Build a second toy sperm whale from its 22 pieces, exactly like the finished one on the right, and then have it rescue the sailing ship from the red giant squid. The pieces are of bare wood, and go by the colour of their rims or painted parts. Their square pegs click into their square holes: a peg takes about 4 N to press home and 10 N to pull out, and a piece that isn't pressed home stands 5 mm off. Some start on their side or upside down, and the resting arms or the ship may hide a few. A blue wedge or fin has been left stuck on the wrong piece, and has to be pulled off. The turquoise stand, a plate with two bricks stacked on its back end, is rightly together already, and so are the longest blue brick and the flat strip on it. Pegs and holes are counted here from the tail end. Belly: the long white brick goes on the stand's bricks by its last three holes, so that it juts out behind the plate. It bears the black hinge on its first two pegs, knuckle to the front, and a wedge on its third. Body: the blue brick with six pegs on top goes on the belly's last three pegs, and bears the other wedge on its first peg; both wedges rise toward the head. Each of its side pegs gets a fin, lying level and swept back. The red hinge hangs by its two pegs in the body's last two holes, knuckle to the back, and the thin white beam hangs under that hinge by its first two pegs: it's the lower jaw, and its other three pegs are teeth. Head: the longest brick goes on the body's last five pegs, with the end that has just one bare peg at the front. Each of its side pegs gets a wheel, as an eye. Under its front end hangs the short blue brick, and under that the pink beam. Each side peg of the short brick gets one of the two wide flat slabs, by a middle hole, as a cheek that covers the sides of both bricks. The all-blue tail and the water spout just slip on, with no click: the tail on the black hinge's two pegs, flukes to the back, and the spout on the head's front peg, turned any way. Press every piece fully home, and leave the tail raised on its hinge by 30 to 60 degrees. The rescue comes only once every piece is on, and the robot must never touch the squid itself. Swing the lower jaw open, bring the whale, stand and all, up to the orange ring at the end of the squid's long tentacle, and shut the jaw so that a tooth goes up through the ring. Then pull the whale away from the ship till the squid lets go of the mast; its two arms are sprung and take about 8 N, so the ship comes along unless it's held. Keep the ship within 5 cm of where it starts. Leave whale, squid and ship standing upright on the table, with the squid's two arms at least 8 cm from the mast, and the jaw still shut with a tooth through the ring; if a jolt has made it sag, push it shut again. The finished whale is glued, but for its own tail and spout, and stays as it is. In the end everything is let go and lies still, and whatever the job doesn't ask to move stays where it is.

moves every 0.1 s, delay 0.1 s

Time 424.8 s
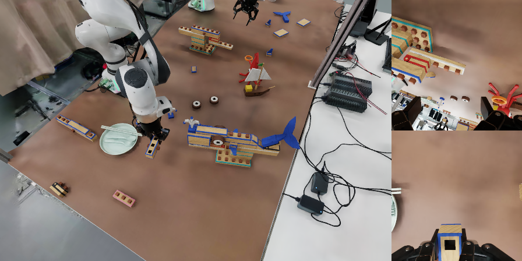C555 R453693373501600501597499474032e406561460 L563677576455565439589533469085e529563688

R497464496 L502479495491496512500
R498461494 L503479495491496512500
R498459493 L503479494491496512500
R498454492 L502477493490495514500
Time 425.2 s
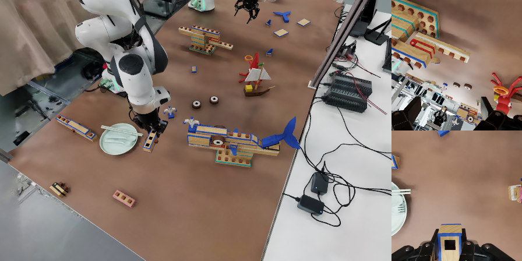C555 R453680374502600502597499474032e402558467 L563671575451554432586542471085e530563689

R498463492 L502482495492496511500
R499461494499501502490 L503483496491496512500
R500459496 L503483496491496513500
R502455498500502502490 L504482495490495514500
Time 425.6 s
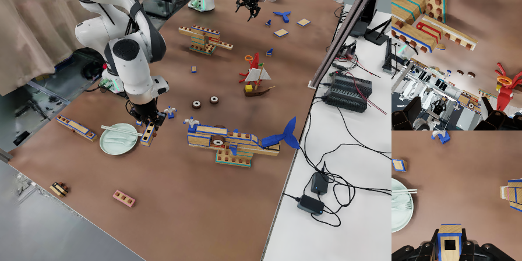C555 R453670374502600502597499474032e400557471 L564666573448544427583548471085e531563689

R502463496 L504488497492496511500
R509467505502503502490 L504488497492496511500
R515471515504505502490 L503486496491495513500
R522472523506506502490 L504483496490494515500
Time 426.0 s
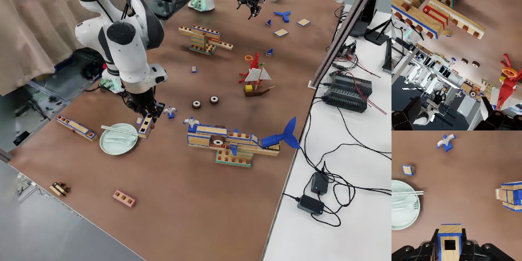C555 R454659379501600506596501473032e398556475 L565661572447532421578556471085e533564689

R520478516504505501490 L504488498492496511500
R522485519505505501490 L504487498492496511500
R523491523507506501490 L505485497491495512500
R527494530509507501490 L505482496490494514500
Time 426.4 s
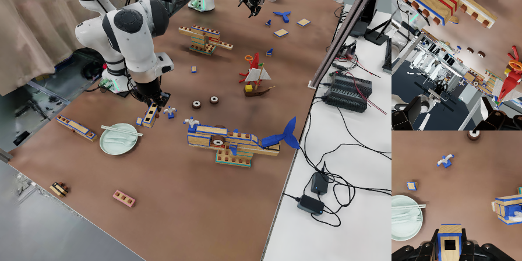C555 R459655386500599512596503471032e397556477 L565658571448522418573561470085e534564688

R522496521507506501490 L504487497492495512500
R524496522506507501490 L504487497492495512500
R525497524507507501490 L505485497492495513500
R528498530509508501490 L505482496491495515500
